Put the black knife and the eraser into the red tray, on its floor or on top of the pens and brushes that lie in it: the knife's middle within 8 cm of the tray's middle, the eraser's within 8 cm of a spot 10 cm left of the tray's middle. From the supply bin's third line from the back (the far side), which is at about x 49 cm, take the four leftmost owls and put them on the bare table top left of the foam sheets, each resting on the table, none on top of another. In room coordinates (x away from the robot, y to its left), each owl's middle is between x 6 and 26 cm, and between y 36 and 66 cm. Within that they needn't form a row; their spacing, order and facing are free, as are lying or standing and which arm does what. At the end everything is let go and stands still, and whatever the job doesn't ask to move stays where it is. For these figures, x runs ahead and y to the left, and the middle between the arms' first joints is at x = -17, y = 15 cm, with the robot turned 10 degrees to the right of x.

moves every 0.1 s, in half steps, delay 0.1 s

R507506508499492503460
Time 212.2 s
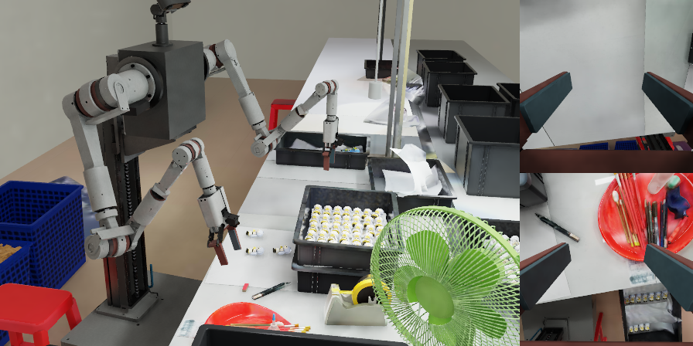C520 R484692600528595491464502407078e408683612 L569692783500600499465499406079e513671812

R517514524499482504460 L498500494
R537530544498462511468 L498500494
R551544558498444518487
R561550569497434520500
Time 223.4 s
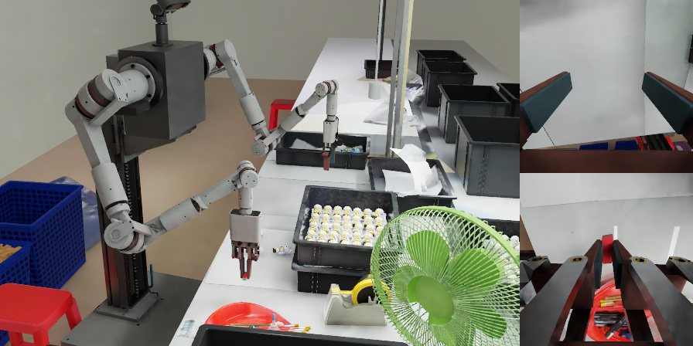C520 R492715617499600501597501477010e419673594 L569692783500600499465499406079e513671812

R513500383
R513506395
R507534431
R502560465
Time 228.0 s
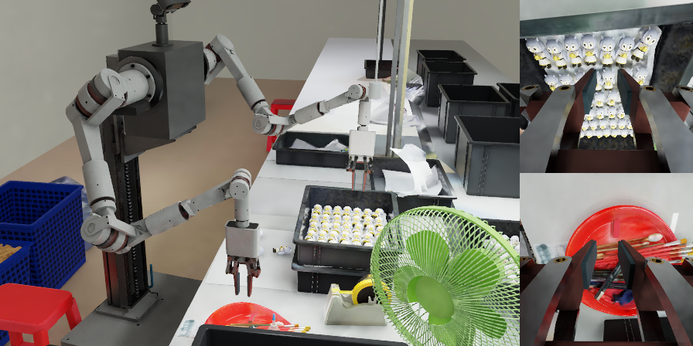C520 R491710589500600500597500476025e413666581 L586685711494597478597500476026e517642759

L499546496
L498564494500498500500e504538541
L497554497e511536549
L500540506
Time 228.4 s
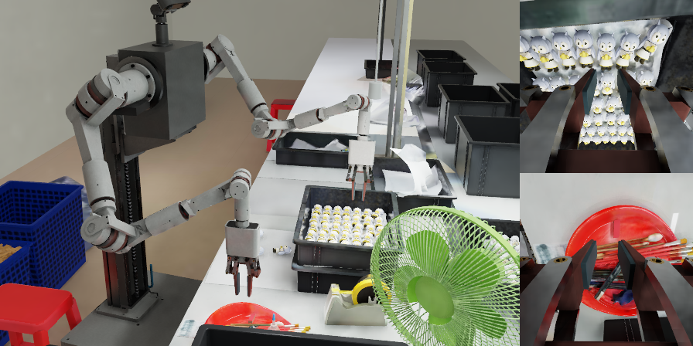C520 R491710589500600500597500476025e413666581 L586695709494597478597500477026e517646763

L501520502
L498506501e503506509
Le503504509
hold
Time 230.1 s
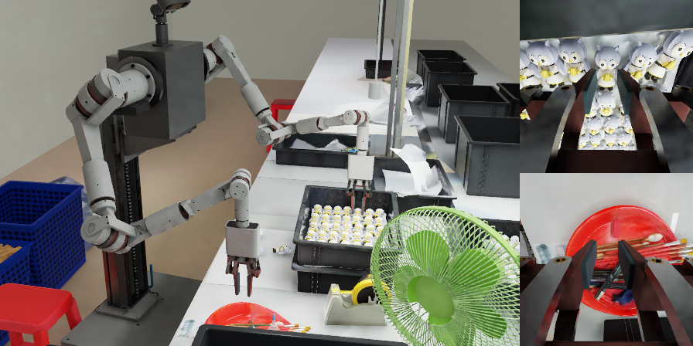C520 R491710589500600500597500476025e413666581 L586706709496597478597499477025e522651775

L499502503500500500486
L498502501500500500486
L500490500
L498478501
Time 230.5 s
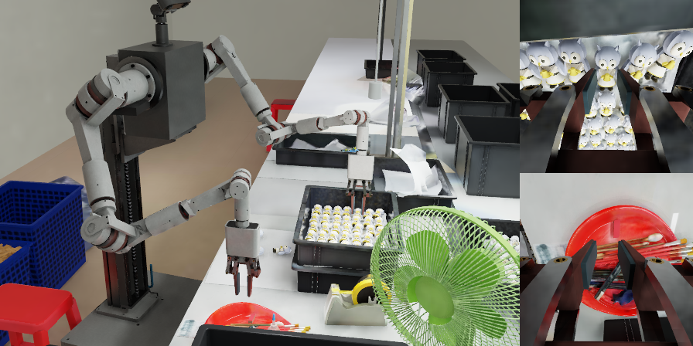C520 R491710589500600500597500476025e413666581 L586706709496597478597499477025e522651775

L500444500
L502418499e533470509
L504408499e541462513
L506410504
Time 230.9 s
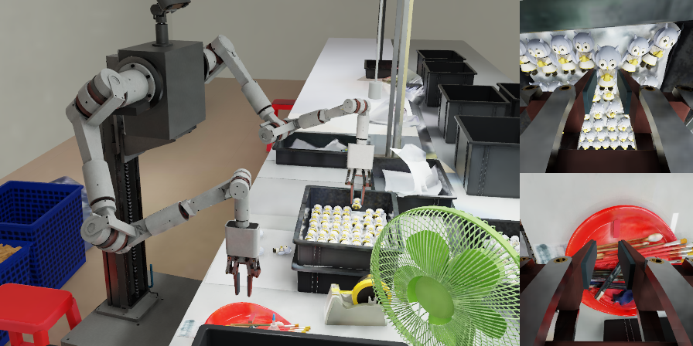C520 R491710589500600500597500476025e413666581 L585694710495597478597500478025e525648776

L504434499
L501460497
L499482498e514488510
L502496499e513494512
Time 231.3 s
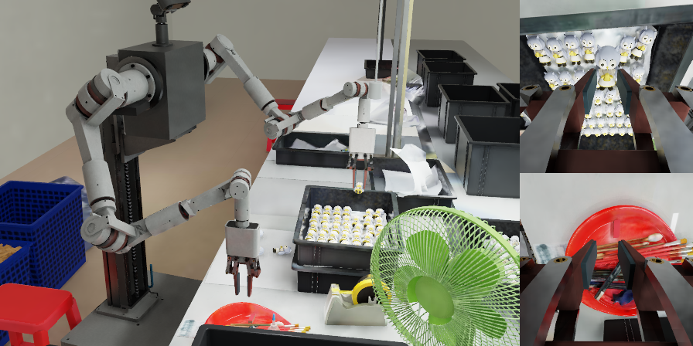C520 R491710589500600500597500476025e413666581 L586682710495598479597500477025e529643776

L503500503
hold
hold
L493500515500506500490
L486500526500510500490
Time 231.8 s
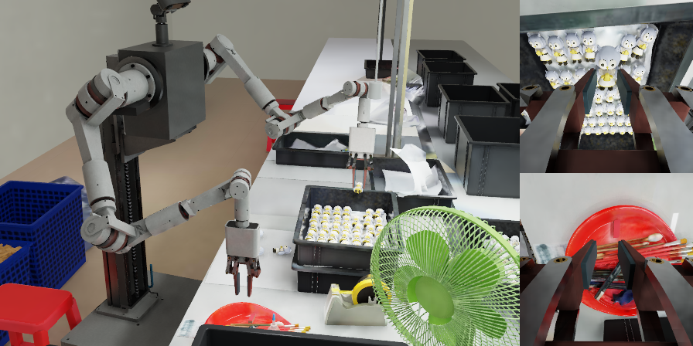C520 R491710589500600500597500476025e413666581 L586681711495598478597499476025e530644779

L472500559500520500490
L459500585500532500490e502538570
L451504605500538500490e498544584
L447506617502540499490
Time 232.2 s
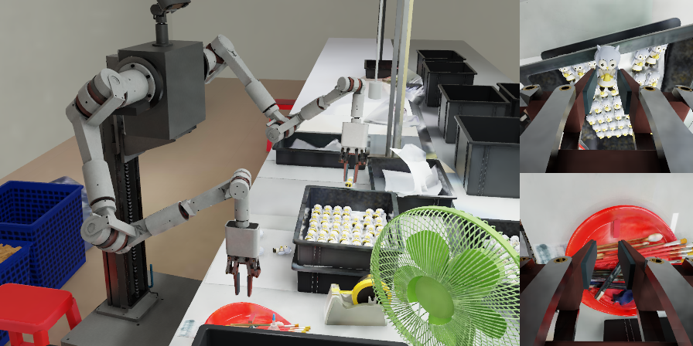C520 R491710589500600500597500476025e413666581 L579681724491598480591500459025e530649788

L446518620502542499490
L447528617500542500490
L448542615501542502490
L447552613500542500490
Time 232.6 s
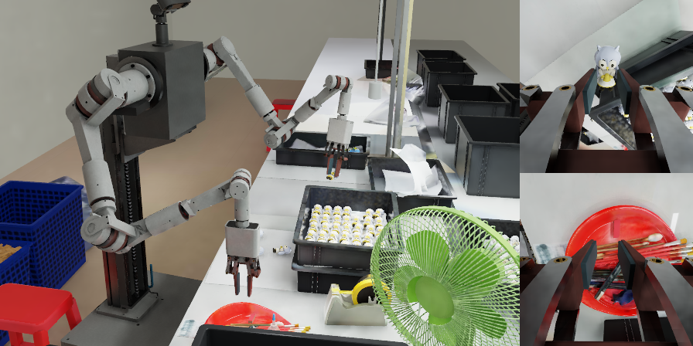C520 R491710589500600500597500476025e413666581 L567685748485598484572500431025e526658806

L447556613502540499490e455544593
L447558613503540501490e451538592
L449558610501542502490
L447556613500542500490
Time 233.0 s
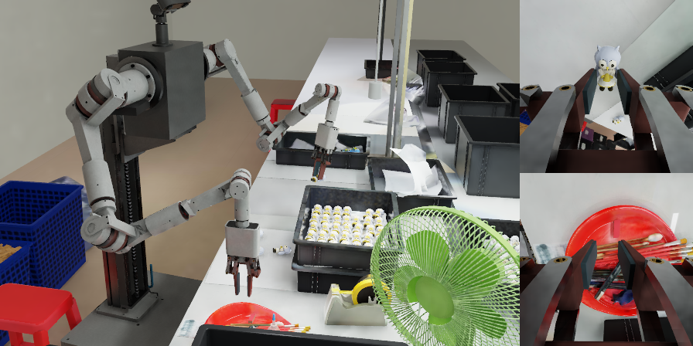C520 R491710589500600500597500476025e413666581 L556696772481598490546500411025e517666827

L445556613502540499490
L445558613503540501490
L447558613503542501490
L447556613503540501490e429498596
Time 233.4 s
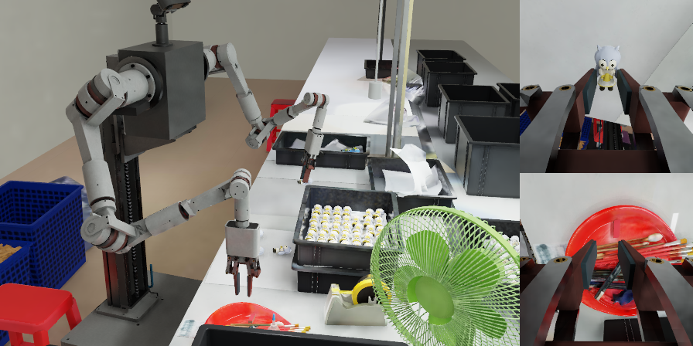C520 R491710589500600500597500476025e413666581 L545708795478598497515500401025e506668850

L456560588503530501490e430502570
L466568564501520502490
L479562535501510502490
L489554517
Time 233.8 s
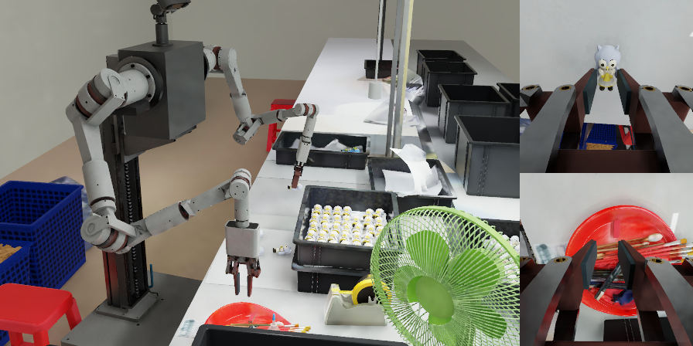C520 R491710589500600500597500476025e413666581 L537721811478597501495500400025e493668864

L495538504
L495526504
L499514503500500500514
L498504501500500500511e492508490
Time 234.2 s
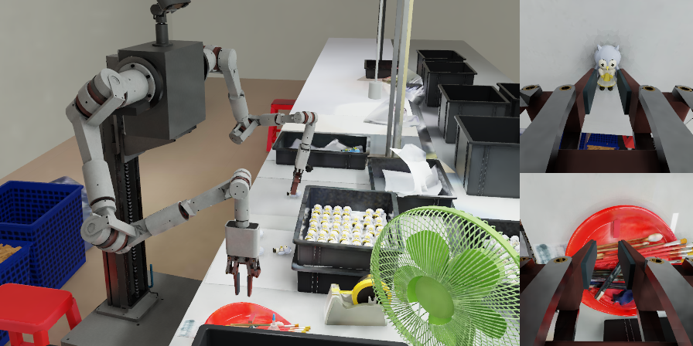C520 R491710589500600500597500476025e413666581 L537728812478598502495500400025e490669866

L500500500500500500509e494508489
hold
hold
hold
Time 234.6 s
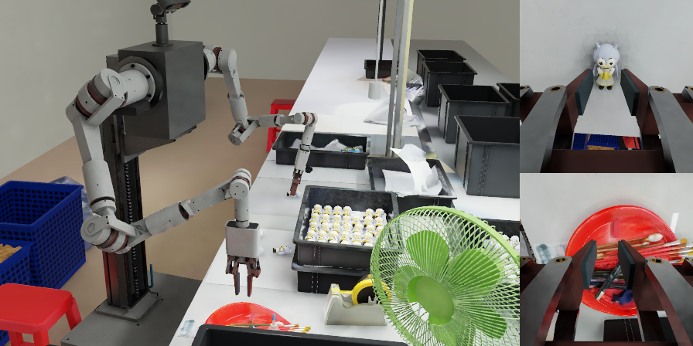C520 R491710589500600500597500476025e413666581 L536728812478597502494500400034e489670864

hold
L500484500500496500500
L502468499500490500500
L513442476500480500500
L522422454500472500500
L538426416499468498491
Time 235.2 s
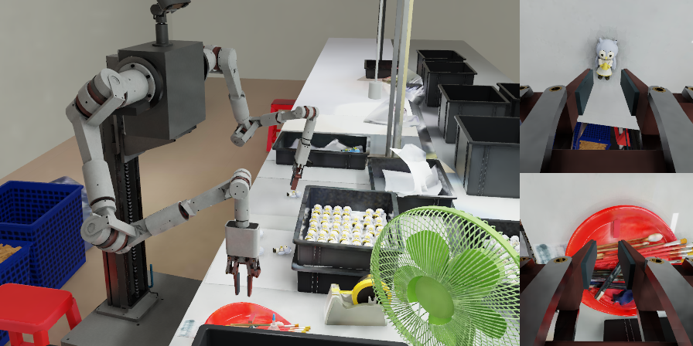C520 R491710589500600500597500476025e413666581 L537720810477597501506502400034e493671860

L546436387497466499491e559522376
L546440375497466499493e558516362
L545440373497464499500
L546440375497466499500
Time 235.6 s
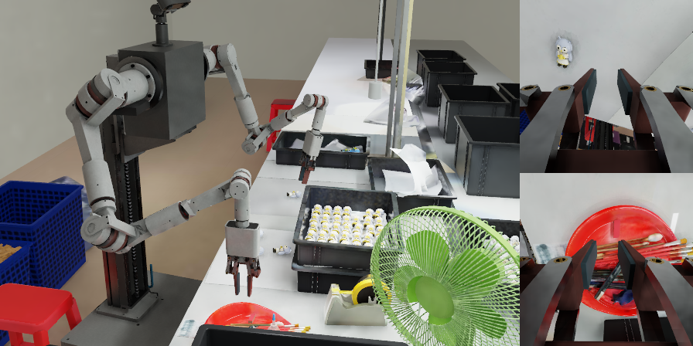C520 R491710589500600500597500476025e413666581 L546706788478597494533501406026e505673837

L547440377497466499500
L547438377499464498500
L545438377499464498500e538466371
L544444375497466499500e531460376
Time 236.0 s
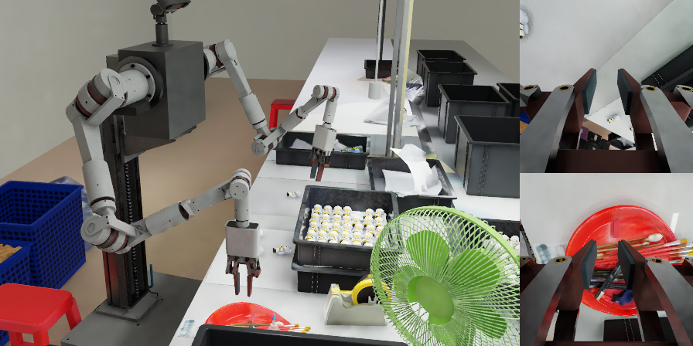C520 R491710589500600500597500476025e413666581 L556694762482598488558501419026e515669812

L545448373498466501500
L547462372500464500500
L548476368500464500500
L546492368498466501500
